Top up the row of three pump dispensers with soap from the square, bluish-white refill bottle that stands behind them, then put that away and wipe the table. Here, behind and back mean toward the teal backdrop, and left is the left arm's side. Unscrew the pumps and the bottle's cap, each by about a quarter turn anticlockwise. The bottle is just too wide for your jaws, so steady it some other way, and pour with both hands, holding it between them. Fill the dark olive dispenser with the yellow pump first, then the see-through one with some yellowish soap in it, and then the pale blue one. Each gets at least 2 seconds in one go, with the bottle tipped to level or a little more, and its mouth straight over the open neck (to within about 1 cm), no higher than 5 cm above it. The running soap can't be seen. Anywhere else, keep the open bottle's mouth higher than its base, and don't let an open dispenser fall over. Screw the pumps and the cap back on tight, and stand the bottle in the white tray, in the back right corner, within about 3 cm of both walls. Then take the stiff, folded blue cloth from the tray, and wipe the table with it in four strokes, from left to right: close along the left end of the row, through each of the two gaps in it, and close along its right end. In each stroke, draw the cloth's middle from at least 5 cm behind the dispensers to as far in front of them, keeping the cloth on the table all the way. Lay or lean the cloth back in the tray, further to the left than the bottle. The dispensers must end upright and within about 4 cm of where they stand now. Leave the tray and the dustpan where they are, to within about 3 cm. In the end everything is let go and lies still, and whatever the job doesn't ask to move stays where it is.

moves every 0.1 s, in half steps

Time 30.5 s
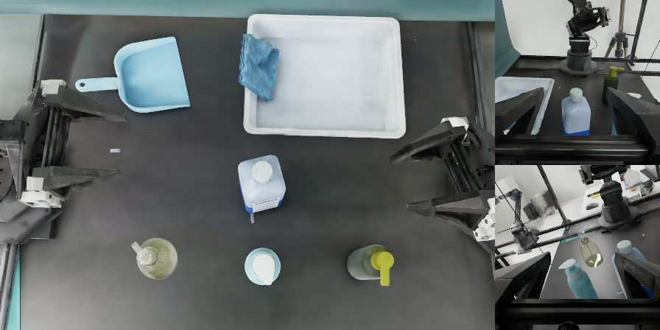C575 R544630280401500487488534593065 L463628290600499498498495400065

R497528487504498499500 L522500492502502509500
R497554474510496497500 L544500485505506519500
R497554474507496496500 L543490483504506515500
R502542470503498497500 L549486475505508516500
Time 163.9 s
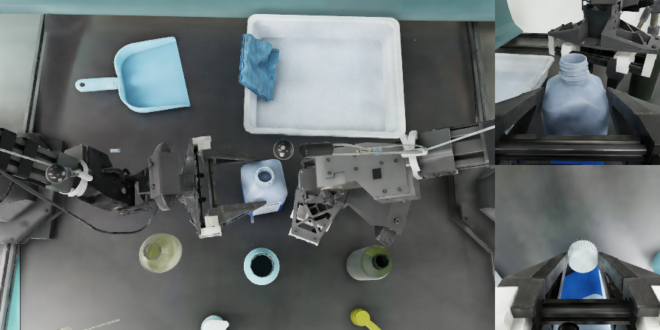C575 R527684280507600502466505406030 L507668289599502512512499401063

R491388495500508503490 L502514499
R483386495500508503490 L502514499
R475390497501508504490 L502514499
R467390501499508506490 L500514500
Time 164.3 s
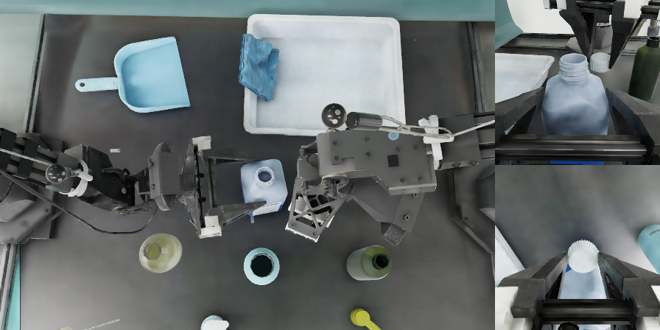C575 R524668280508600502462505408030 L507668289599502512512499401063

R457394507501510507490 L500516500499500506490
R448398512501512507490 L502514499
R435416522501516507490 L502514499
R427430531501518507490 L502514499
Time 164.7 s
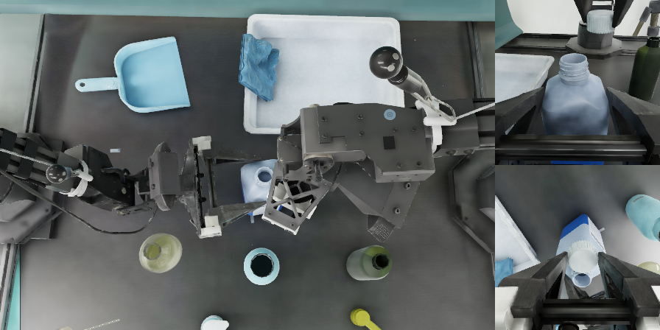C575 R515653281506600502457505410030 L507668289599502512512499401063

R433460532501516504490 L502514499
R447482527500512503490 L502514499
R458492524499510506490 L502514499
R465494521499508506490 L502514499
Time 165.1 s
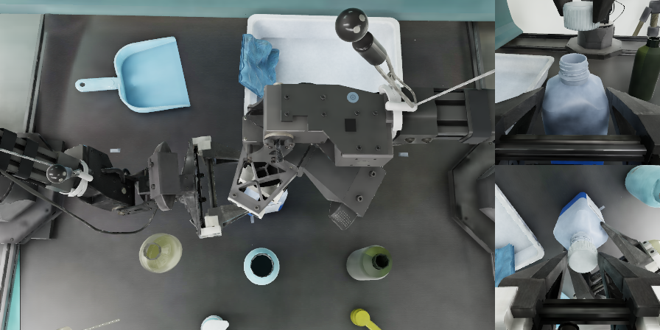C575 R507651285505600502451504413030 L507668289599502512512499401063

R476492515499508506490 L502514499
R486498509500506503490 L500514497499500506490
R491500505 L502514499
R494504505 L502514499
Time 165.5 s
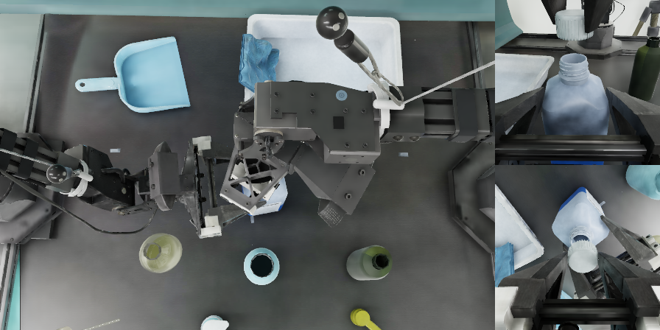C575 R505652286505600502450504414030 L507668289599502512512499401063

R494506505 L502514499
R497512505 L500514500499500506490
R499510506 L502514499
R499506506 L502514499
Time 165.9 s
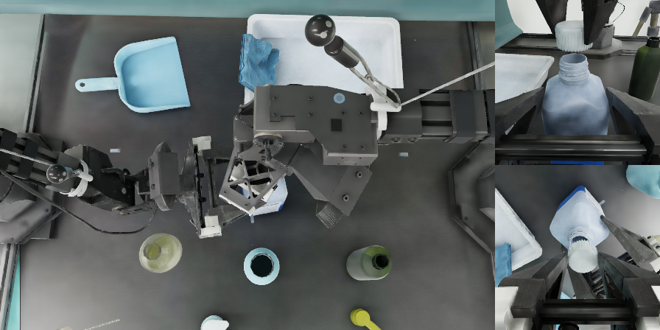C575 R505654286505600502450504414030 L507668289599502512512499401063

R499500506 L500514497
R499496506 L500514500499500506490
R499496506 L502514499
R498496504 L500514500499500506490
R499496506 L502514499
R499496506 L502514499
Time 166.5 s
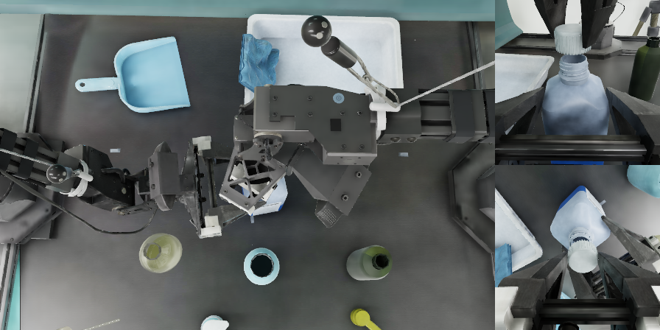C575 R505655286505600502449504414030 L507668289599502512512499401063

R498494501 L502514499
R500496500 L500514500499500506490
R499496498 L502514499
R500496500 L500514500499500506490
R498496501 L500514497499500506490
R498496501 L502514499
R499496498 L502514499
L502514499
R500496500 L500514497499500506490
R498496501 L500514497
R498496501 L500514500499500506490
L502514499
R505502496 L500514500499500506490
R508504494500500497490 L502514499
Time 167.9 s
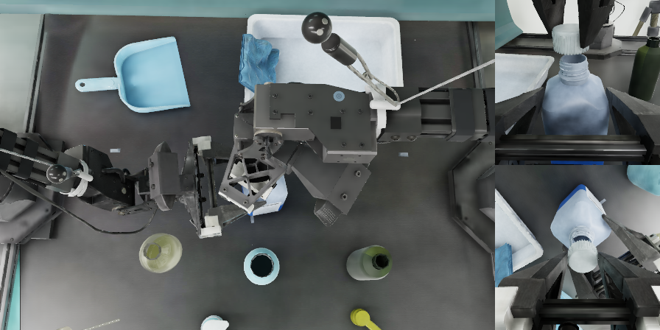C575 R504655286504600502449504414030 L507668289599502512512499401063

R507504496 L502514499
R508506494 L500514500499500506490
R507506496 L500514497
R505506496 L502514499
R505506496 L500514497
R506506495 L502514499
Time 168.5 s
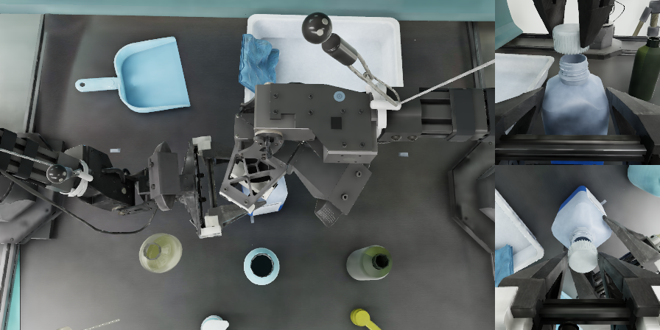C575 R505655286505600502448504415030 L507668289599502512512499401063

R505504496 L502514499
R503502497 L502514499
L500514497
L500514500499500506490
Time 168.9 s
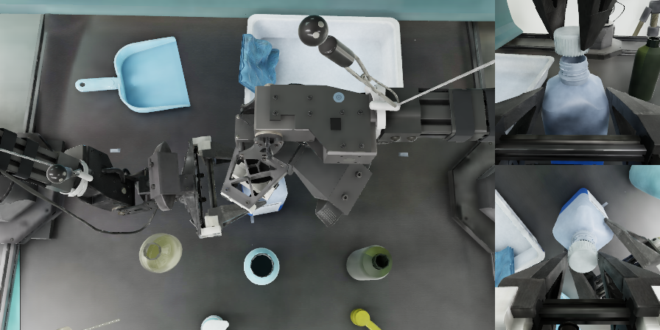C575 R506655286506600502448505414030 L507668289599502512512499401063

L500514500499500506490
L502514499
L500514497499500506490
L502514499
L502514499
L502514499
R499504498499500498490 L502514499
R500512497499500496490 L500514497499500506490
R500514497 L502514499
R500520500 L500514497499500506490
R497526500 L500514500499500506490
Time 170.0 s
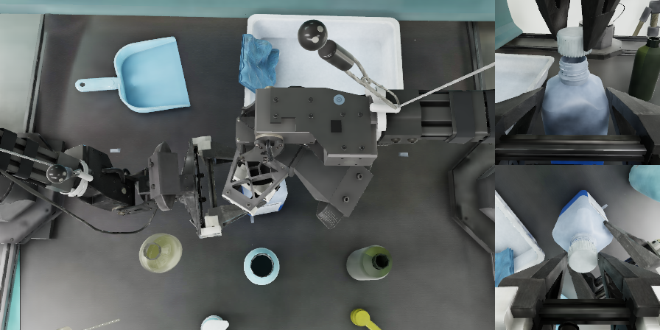C575 R506656286506600502449505414030 L507668289599502512512499401063

R497526500 L502514499
R497526500 L500514500
R502528499 L502514499
R502532499 L502514499
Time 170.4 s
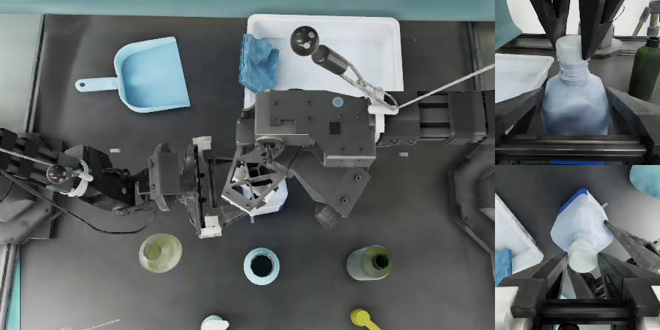C575 R505658286505600502449504414030 L507668289599502511511499401063

R502532499498500494490 L500514500499500506490
R502526499498500494490 L500514500
R502522499498500494490 L500514497
R502520499 L500514500
R502520499 L500514500
R502520499498500494490 L500514500
